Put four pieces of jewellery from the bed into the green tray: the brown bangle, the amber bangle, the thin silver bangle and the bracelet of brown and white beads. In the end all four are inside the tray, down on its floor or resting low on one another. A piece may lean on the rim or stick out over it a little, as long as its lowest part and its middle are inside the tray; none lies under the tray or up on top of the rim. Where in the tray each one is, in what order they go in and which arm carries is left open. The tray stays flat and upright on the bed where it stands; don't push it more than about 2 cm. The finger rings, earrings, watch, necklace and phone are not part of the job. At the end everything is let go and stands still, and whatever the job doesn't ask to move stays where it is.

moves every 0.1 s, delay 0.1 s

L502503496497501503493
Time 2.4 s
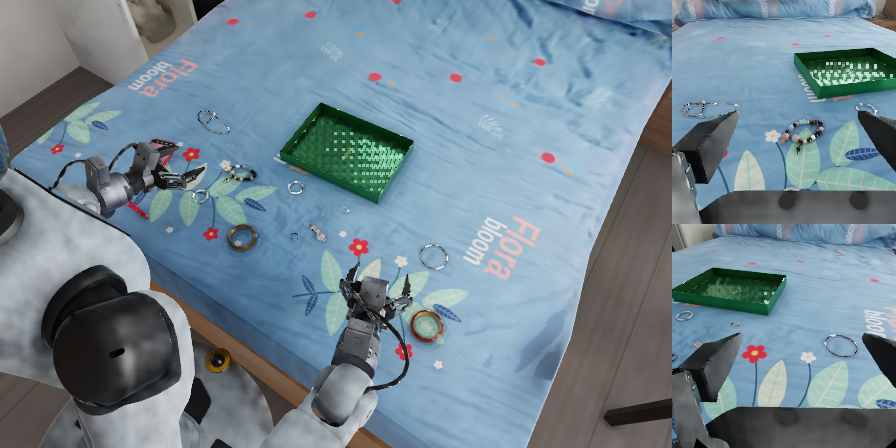C557 R523718369531530590595499468099e446682229 L413721446567527569572501430099e301697329

L503506493495503506493
L509507485493504508485
L512512478492505510489
L517516470491506511481e497504518
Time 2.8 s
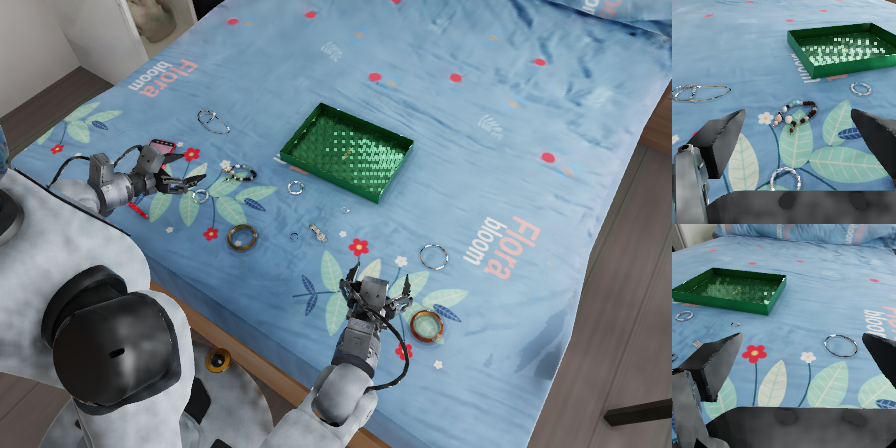C557 R523718369531530590595499468099e446682229 L416726440566542562568502427084e300698334

L517519468490506512487e500507521
L519520465490506512480
L519520466490506512486
L518521466490507513480e475477640
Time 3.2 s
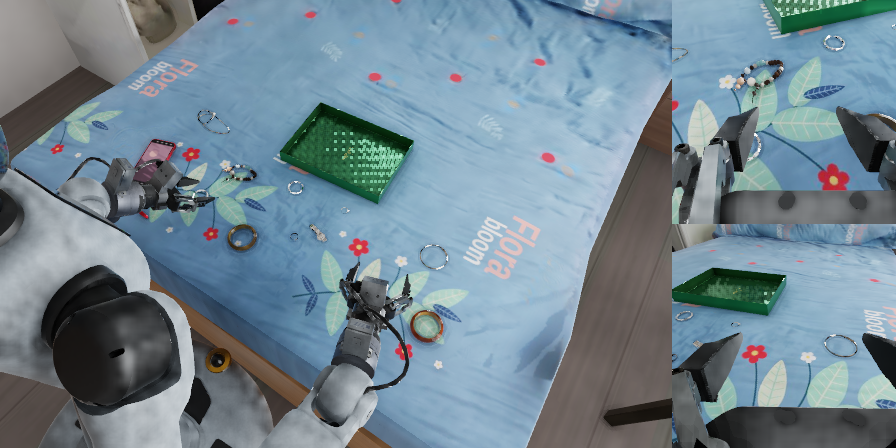C557 R523718369531530590595499468099e446682229 L422735426561561550562501422062e298698354

L515524467490507515487e501478628
L512522471491507514483e520484598
L510516479493506511489
L508509489496504507490
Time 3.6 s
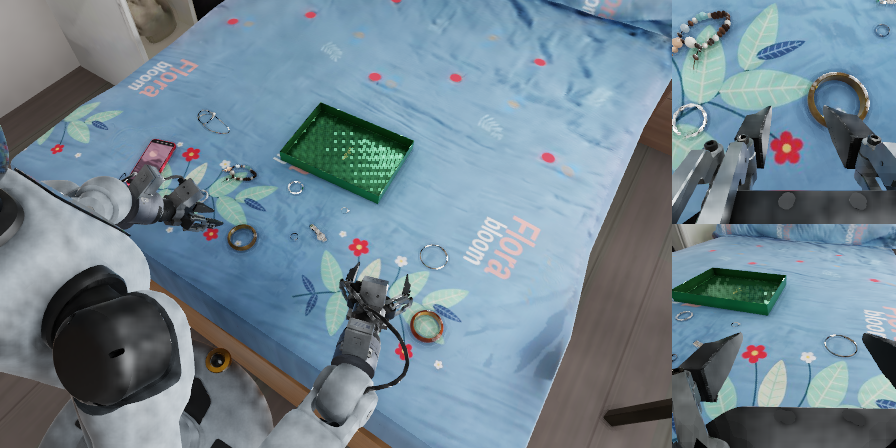C557 R523718369531530590595499468099e446682229 L427744414552578534556500417042e299692392

L505505494497503505495e517493532
L502503498498501503500e509494520
L501500503
hold
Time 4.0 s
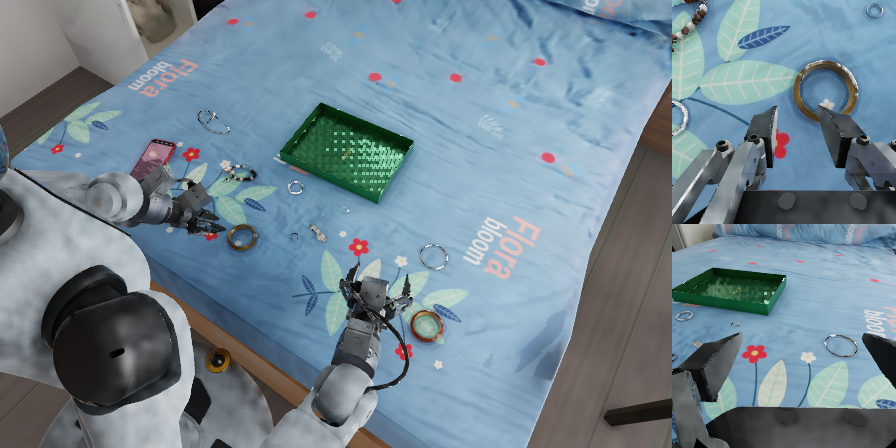C557 R523718369531530590595499468099e446682229 L428746412549581531554500416037e304690402

hold
hold
L503504501
L506508502
L512515505e512498515
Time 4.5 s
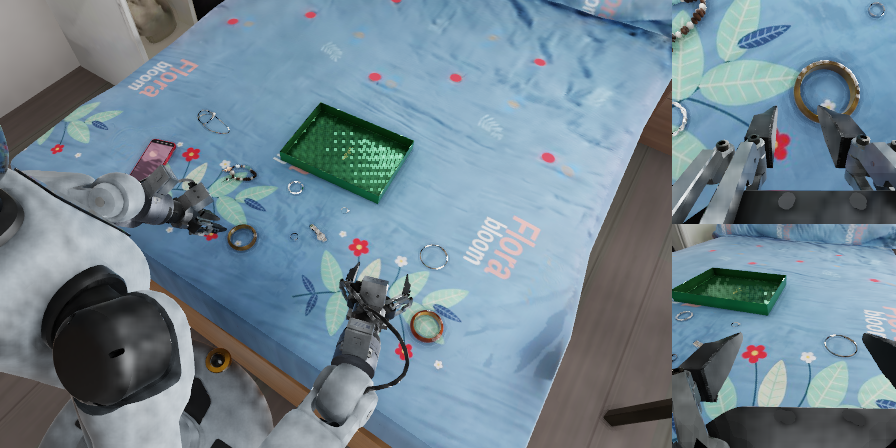C557 R523718369531530590595499468099e446682229 L430747413549581531554500416037e306691403

L515521507e516497519
L512520509
L509518507
L507512506e509494514
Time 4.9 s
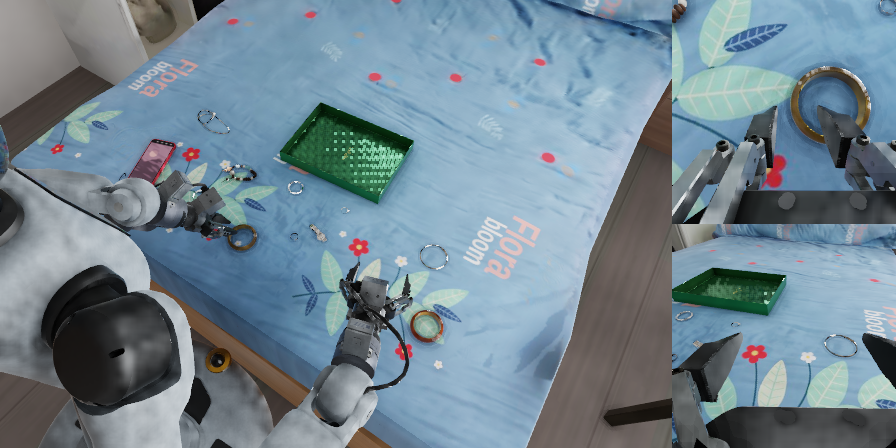C557 R523718369531530590595499468099e446682229 L435754415549581531554500416037e311690408

L504508504e508490518
L501503504501500500463
L499502502501500501463
L499501501501500501475
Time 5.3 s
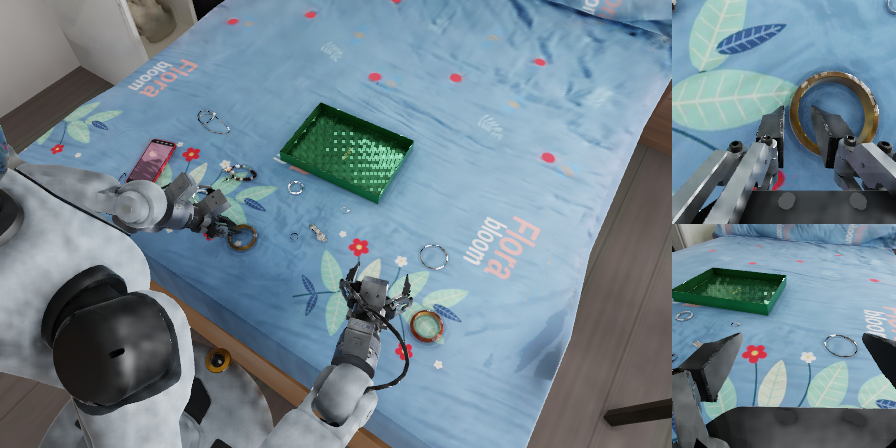C557 R523718369531530590595499468099e446682229 L436756416549581531554500416006e313689411

L500500501500500500494
L500500500500501500495
L500500500500500500495
hold
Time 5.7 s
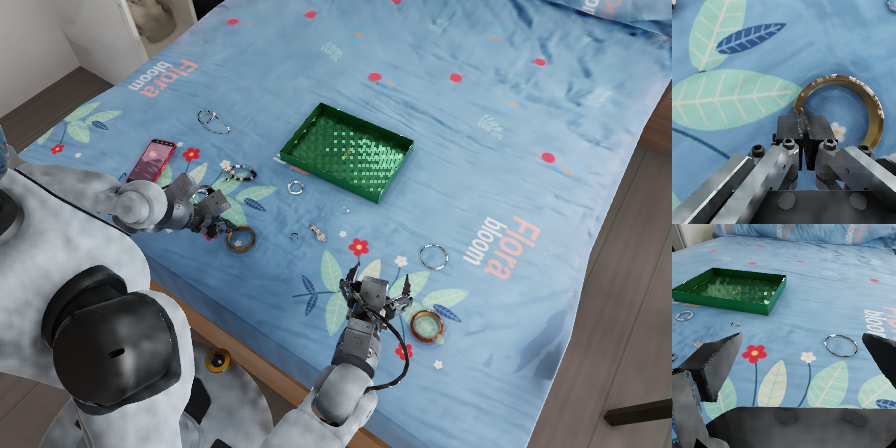C557 R523718369531530590595499468099e446682229 L436756416549581531554500416006e313689411

L500493500
L500486500
L505471503e505486518
L507460506e509482524
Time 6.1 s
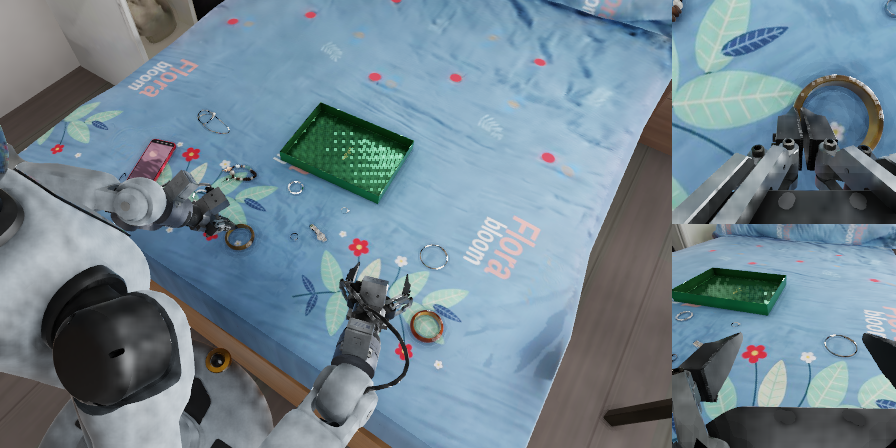C557 R523718369531530590595499468099e446682229 L436752416548582531554500416006e314688413

L510464508
L508476505
L505489502e505491510
L503494500e503492508
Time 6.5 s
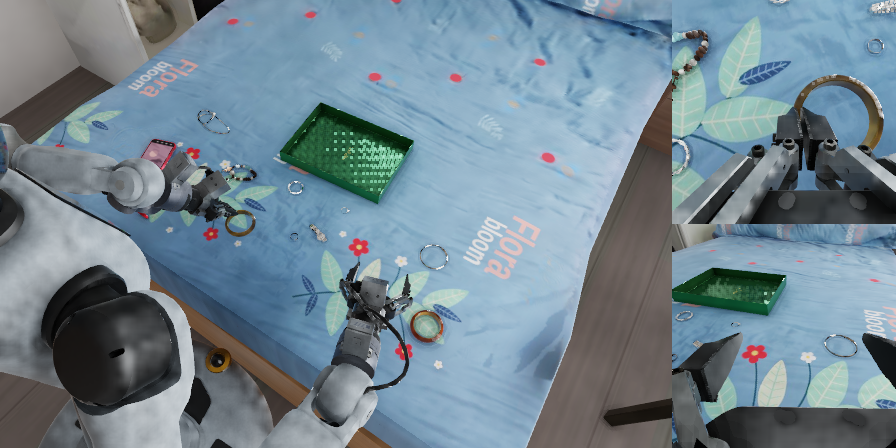C557 R523718369531530590595499468099e446682229 L439741418549582531554500416006e317684419

L500499500
hold
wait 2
L504497504
L508494509
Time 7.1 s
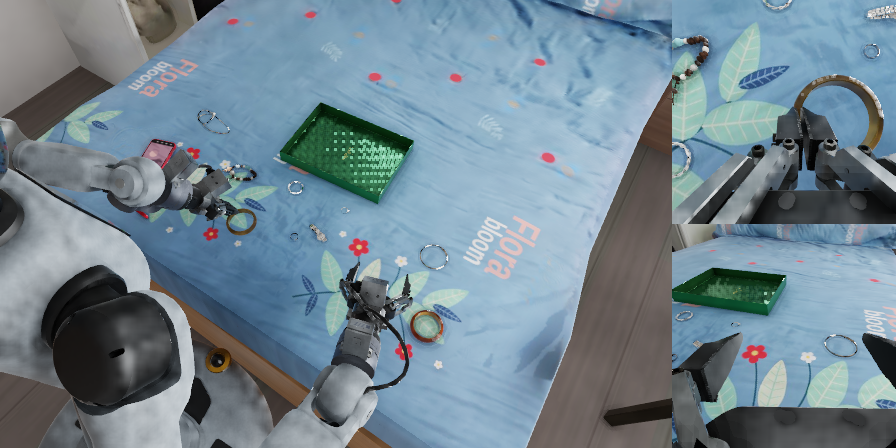C557 R523718369531530590595499468099e446682229 L439741419549582531554500416006e319682421

L520490522e519489518
L529487531500499500495e528485524
L538486544501498500495
L542488547501498500495
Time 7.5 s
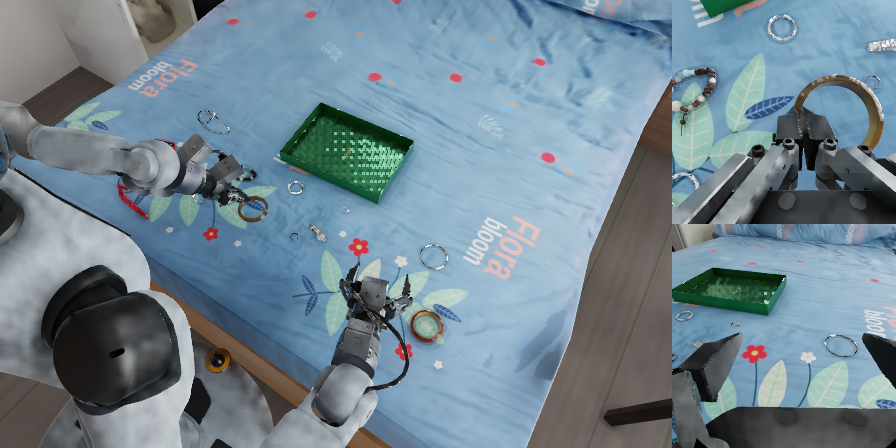C557 R523718369531530590595499468099e446682229 L450736429549582531554500416006e328678427

L543491551501497500495
L543494552501497500495e540482519
L542498552e541478519
L542499554501497501495
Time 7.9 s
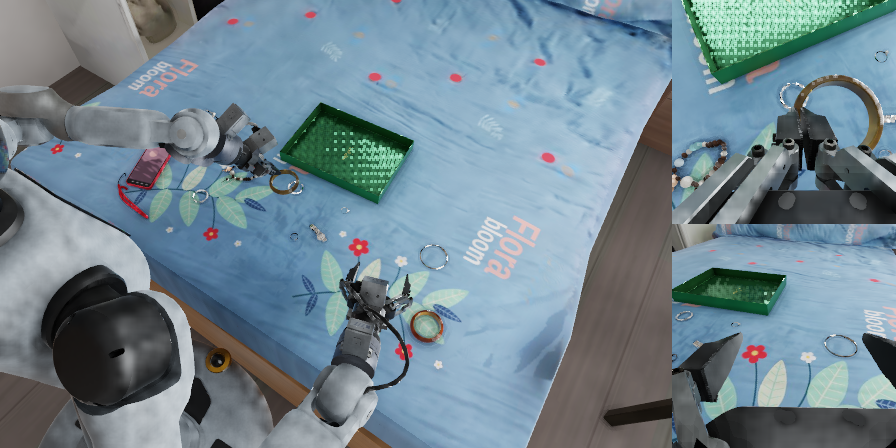C557 R523718369531530590595499468099e446682229 L469733447549581532556500417006e344674433

L541504552500497501495
L541508552e545482508
L536516550500497501495e543481506
L533521548501496501495
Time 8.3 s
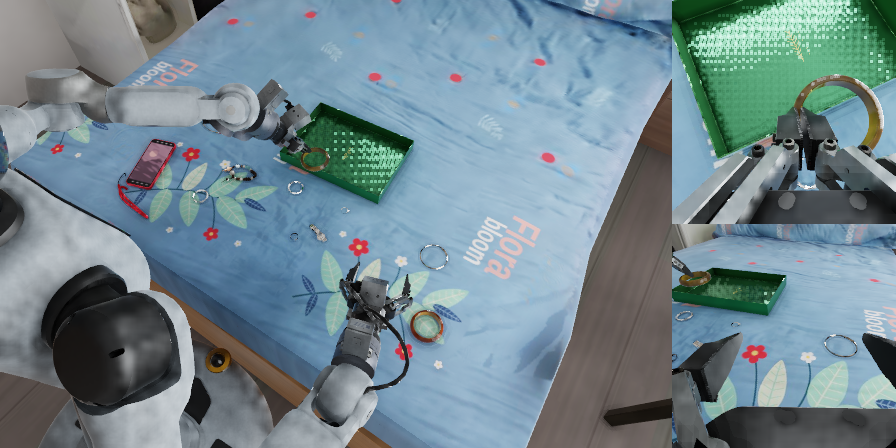C557 R523718369531530590595499468099e446682229 L487735466548581533557499418006e361669436

L522530535501497501495
L513534526
L505533515e518493499
L502530506e514492500
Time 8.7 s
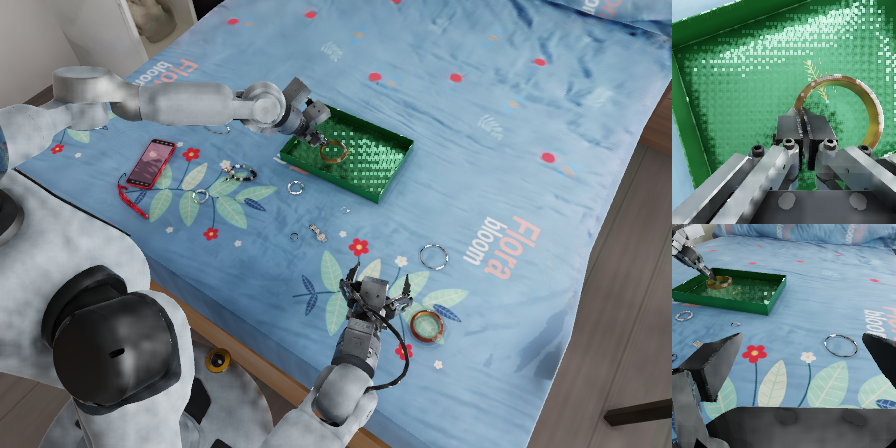C557 R523718369531530590595499468099e446682229 L495747475548581534559499419006e372667435

L499518506
L499510504
L501506501500500500517
L501505498499500500517e505490503
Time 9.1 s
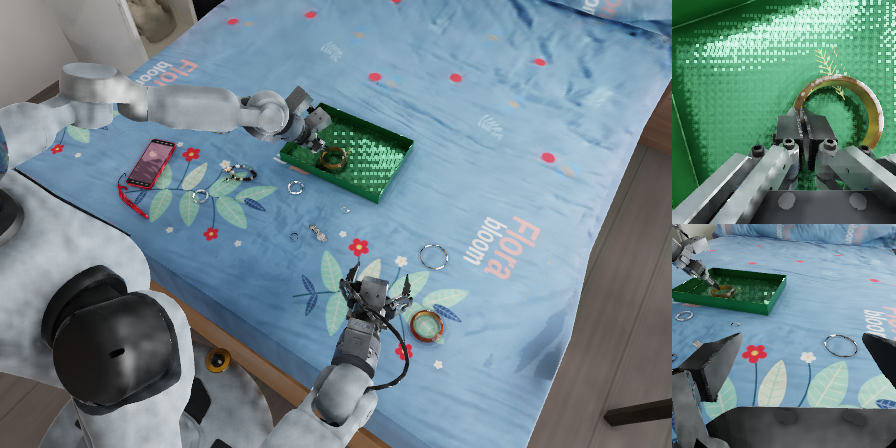C557 R523718369531530590595499468099e446682229 L494752477547581535559501419007e375665435

L500503498499500500514e504490503
L500499502501500501505
hold
hold
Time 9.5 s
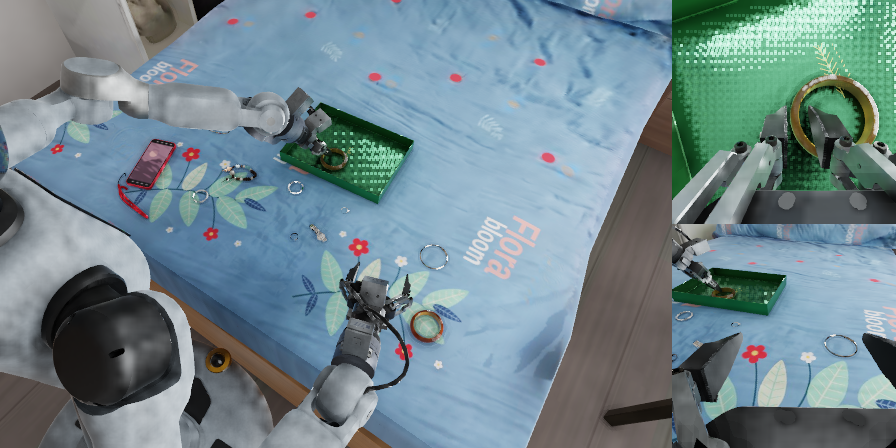C557 R523718369531530590595499468099e446682229 L495752477547581535559500419022e376663435

L500502498
L499502499
hold
hold
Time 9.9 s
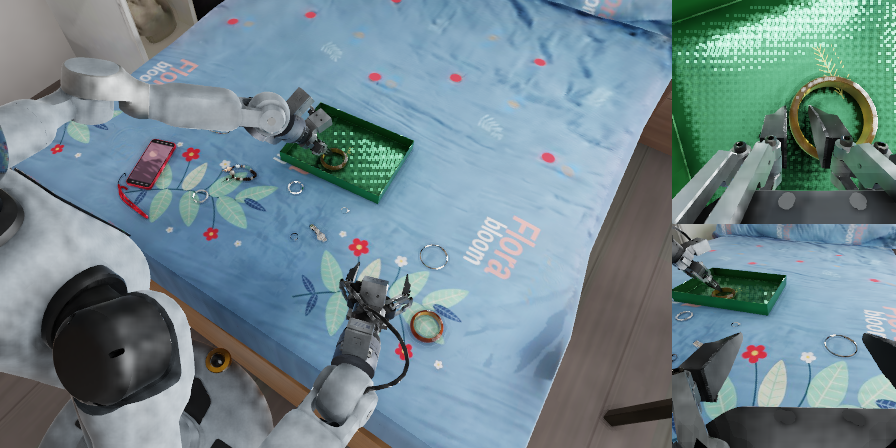C557 R523718369531530590595499468099e446682229 L495753476547581535559500419022e376663436

L499493499
L498486499
L492468496500502499500
L486455494e474472516
L468457486501504499500e456468518
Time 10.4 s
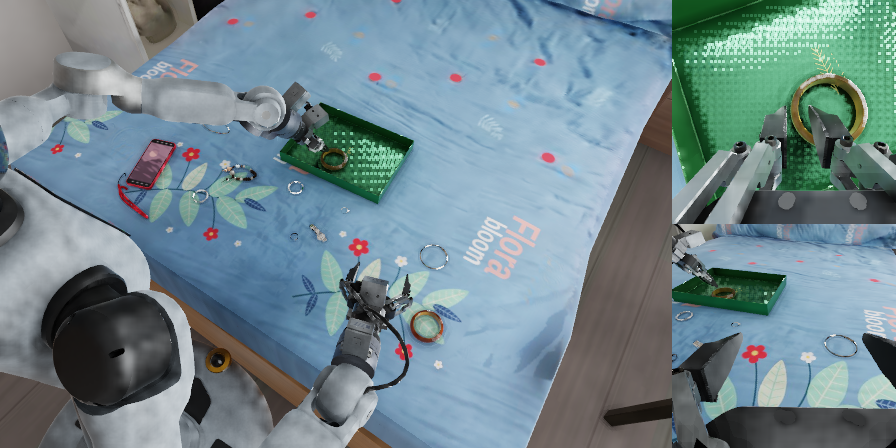C557 R523718369531530590595499468099e446682229 L490743476546582534560500420022e368659439

L454465477501508499500
L440486472500509500500
L440496468500510500500
L440505465499511500500e437483496
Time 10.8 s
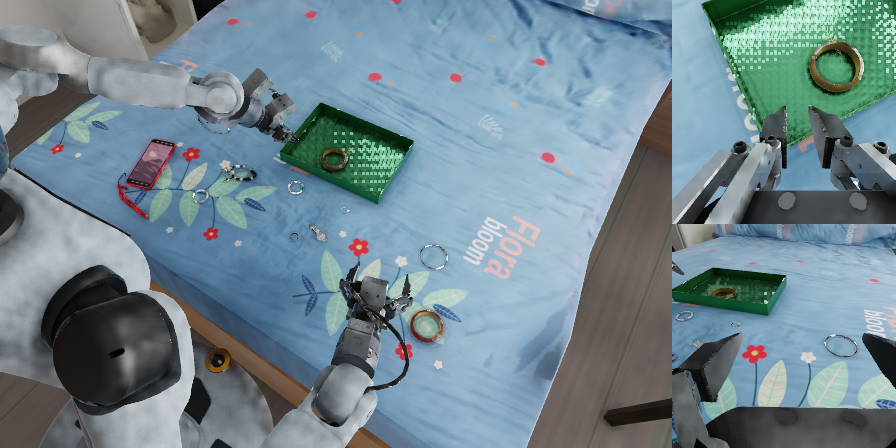C557 R523718369531530590595499468099e446682229 L467735468550581531551501414022e345650442

L439510468499511500500e438482492
L441514471500510500505
L444517471499510499505
L454519474499509500500
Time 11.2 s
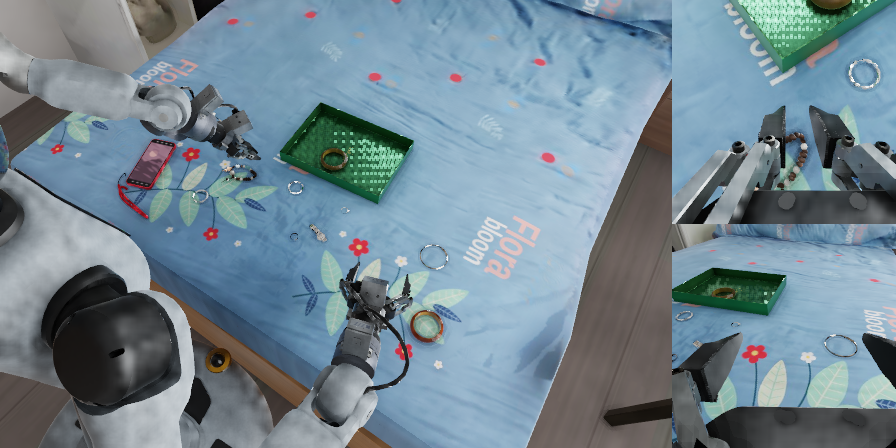C557 R523718369531530590595499468099e446682229 L443741458554581523538501407026e322645439

L460520480499506500500
L477513485499504499500
L483510491
L495502495
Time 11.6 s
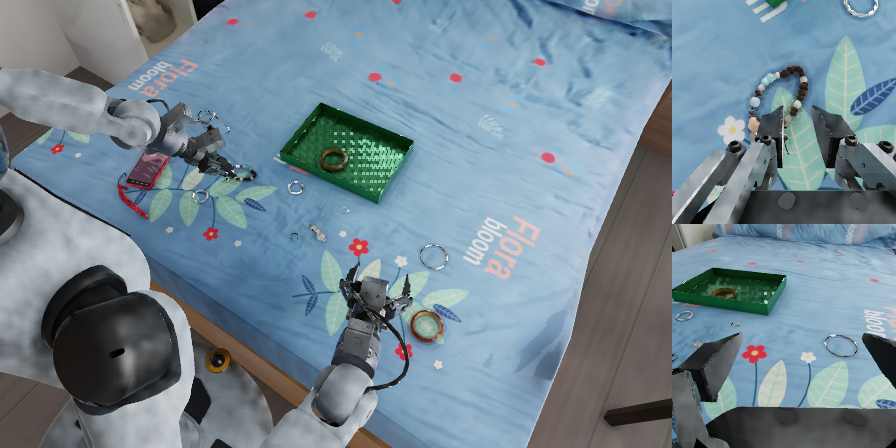C557 R523718369531530590595499468099e446682229 L432747453555581519532500405026e311644434

L498501498
hold
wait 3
L504501500500501500500
L508503501
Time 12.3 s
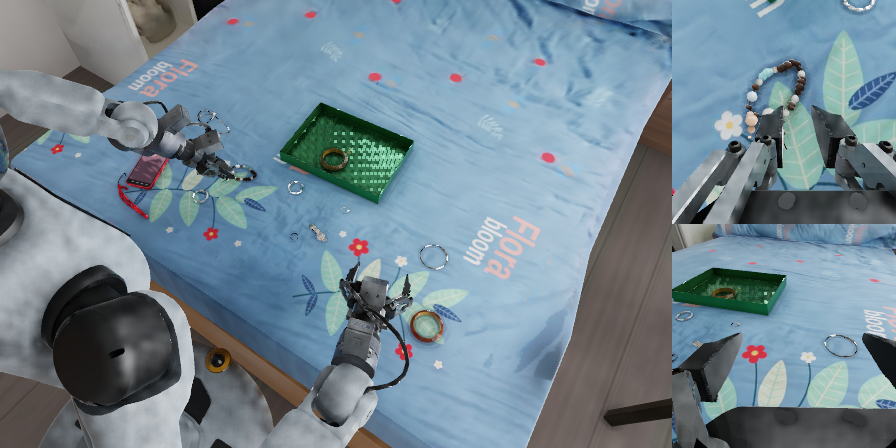C557 R523718369531530590595499468099e446682229 L431747453555581519532500405026e312644435

L515509503500502500500
L518514505500503500500
L515515507
L510515507
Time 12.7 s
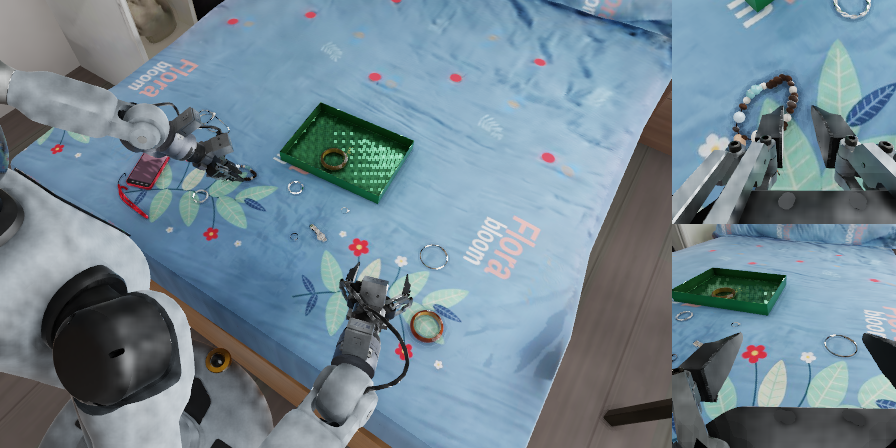C557 R523718369531530590595499468099e446682229 L438752453556581517528500404026e317647437

L505512505
L503508503
L501504502500500501473e505497503
L501501501500501500473e504496502
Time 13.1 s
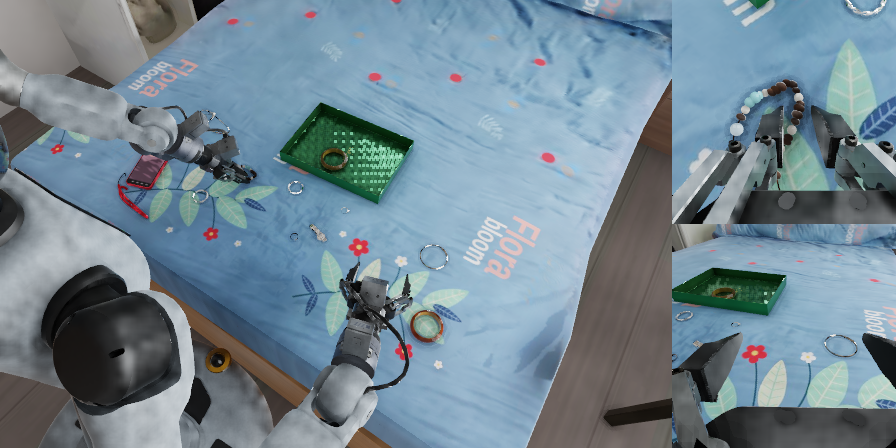C557 R523718369531530590595499468099e446682229 L440755454556581517529500404017e321648438

L499500501500500500484
L499500502501500500493
L499500502501500501493
L499500502500500501493
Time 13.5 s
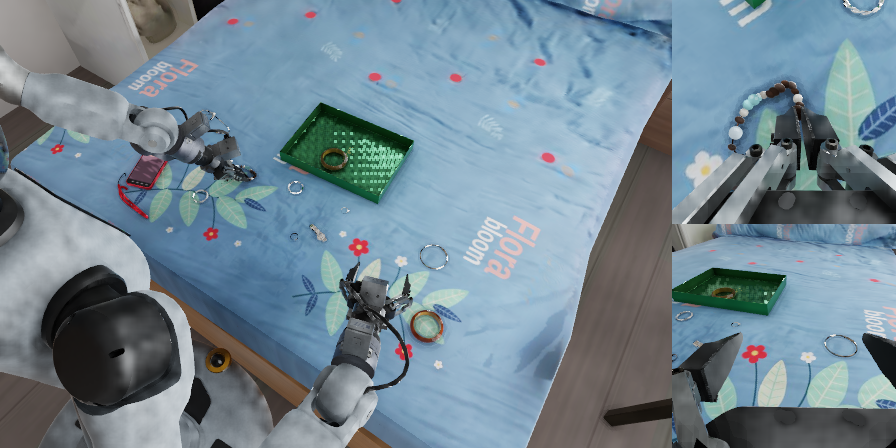C557 R523718369531530590595499468099e446682229 L440755454556581517528500404008e321647438

L500493501
L501486501
L506471502
L509460503
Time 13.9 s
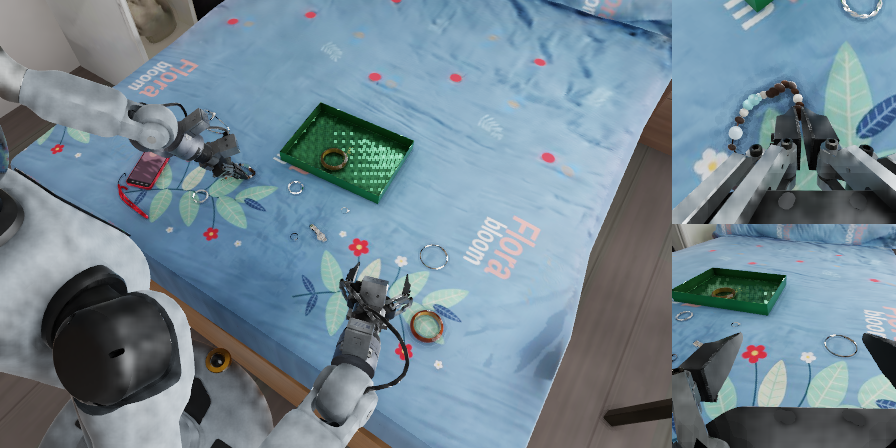C557 R523718369531530590595499468099e446682229 L440751454555582516528500404008e321645438

L512464504
L510476503
L505490501
L504495500
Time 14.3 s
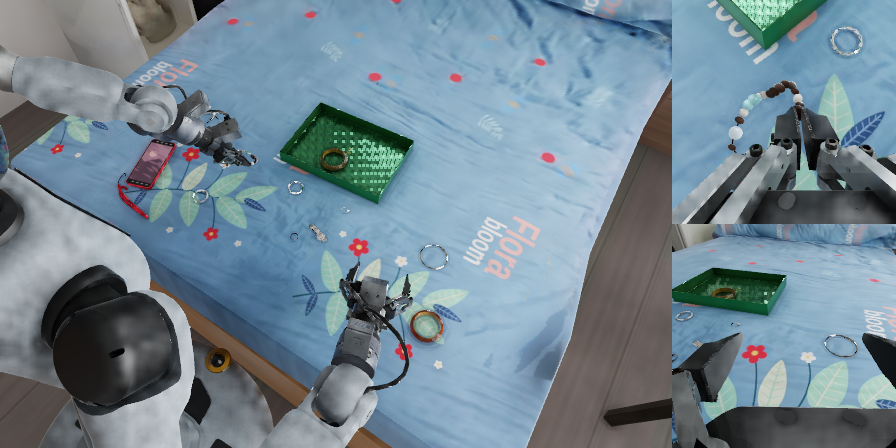C557 R523718369531530590595499468099e446682229 L443740456555582516528500404008e320642439

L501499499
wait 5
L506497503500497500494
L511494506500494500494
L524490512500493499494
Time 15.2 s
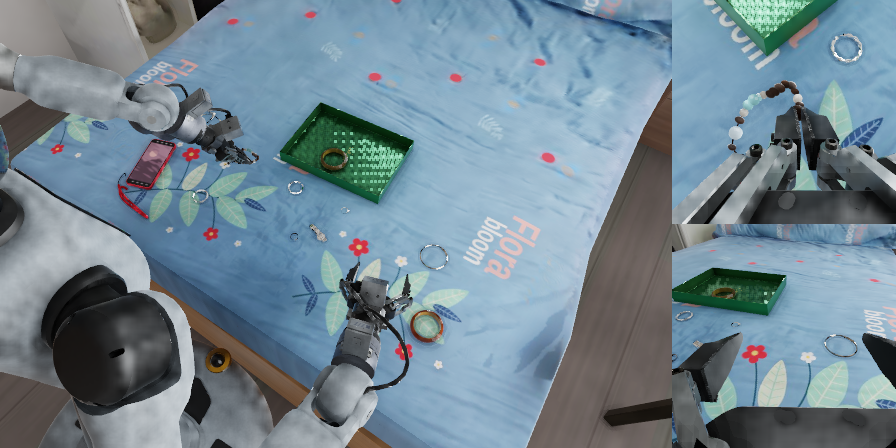C557 R523718369531530590595499468099e446682229 L446739457555581519532500405000e324642440

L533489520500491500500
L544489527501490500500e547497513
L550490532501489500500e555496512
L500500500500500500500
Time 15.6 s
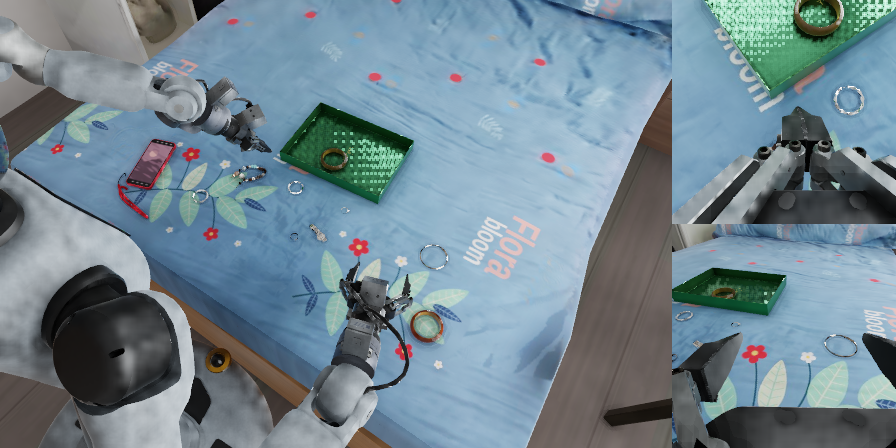C557 R523718369531530590595499468099e446682229 L463735464552582525544500410000e336642443

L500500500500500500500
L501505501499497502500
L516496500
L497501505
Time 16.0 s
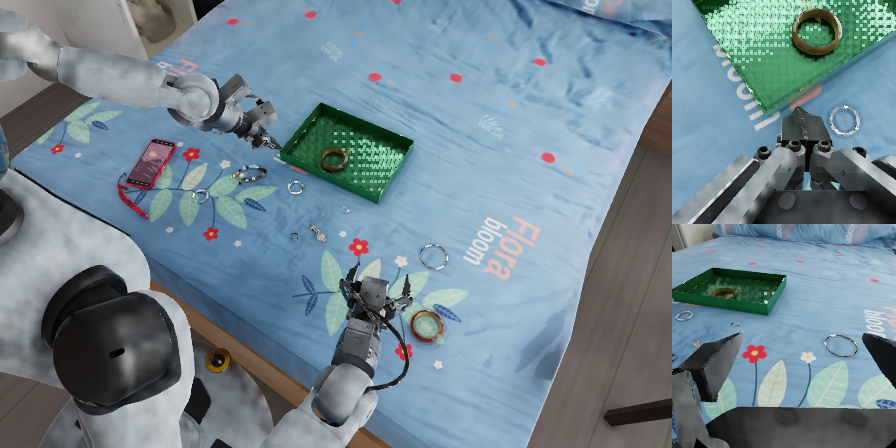C557 R523718369531530590595499468099e446682229 L464734463552581525543500410000e341642444

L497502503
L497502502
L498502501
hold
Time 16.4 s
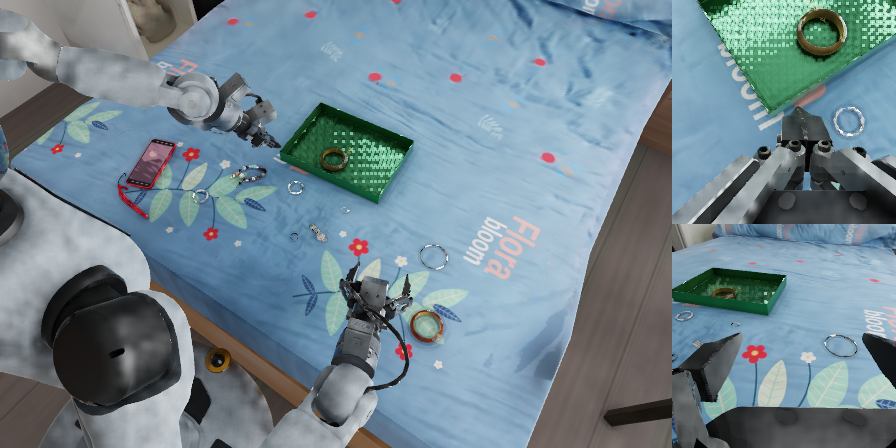C557 R523718369531530590595499468099e446682229 L463734464552582526544500410000e341642444

hold
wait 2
L496502498500498500514
L492504496500495500507
L482510488499493499509
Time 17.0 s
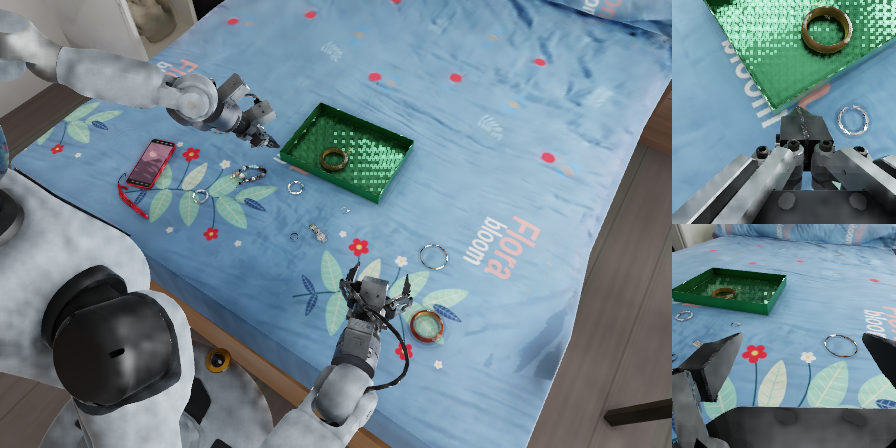C557 R523718369531530590595499468099e446682229 L461735464550582528548501412008e339643443

L475514482499492499500
L466519477500491500511e481507495
L465520473500491500509e480508494
L468518475499492501512
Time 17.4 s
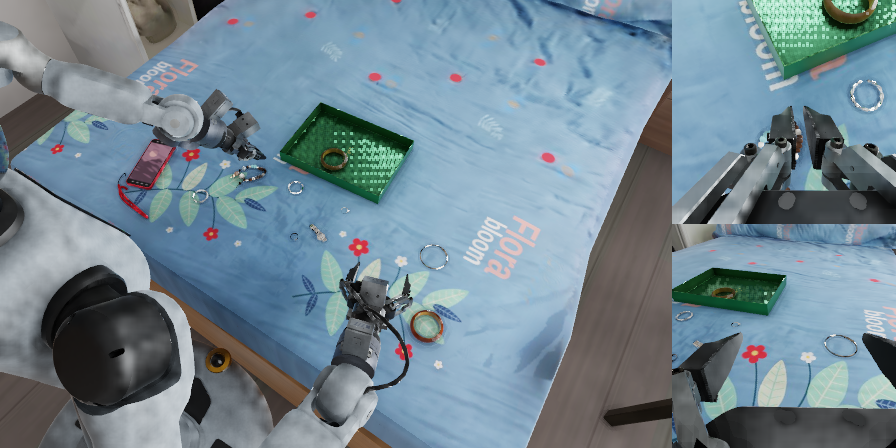C557 R523718369531530590595499468099e446682229 L448742459547581536560501420017e332646442

L474515479499492500508
L485508486500494499508
L489507489499496500505
L497501495
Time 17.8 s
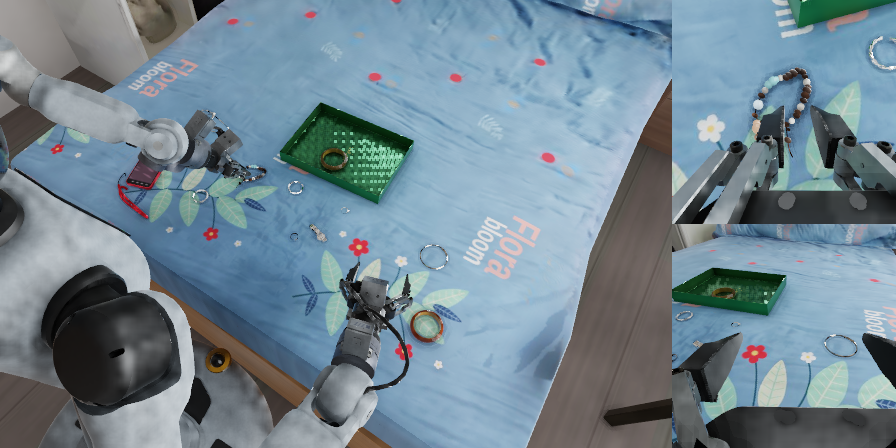C557 R523718369531530590595499468099e446682229 L440747453543581539567500426027e328649440

L500500498
L501498499
L501498499
L501499499
L501499499
hold
L505501500500501500500
L509504502
